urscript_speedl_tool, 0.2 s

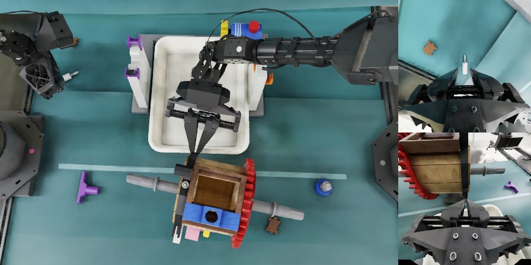R -17 711 185, -20 47 -86, -98 -1 22, 0. L -349 768 386, 22 97 12, 49 0 -87, 33. Camera 785, -1 95 30, 100 1 0

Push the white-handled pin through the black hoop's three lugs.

speedl(in_tool([0.000, 0.000, 0.000, 0.00, 0.00, 0.00]), a=5) # right
rq_move(255) # right
speedl(in_tool([-0.002, -0.001, 0.000, 0.00, 0.00, 0.00]), a=5) # left
rq_move(128) # left
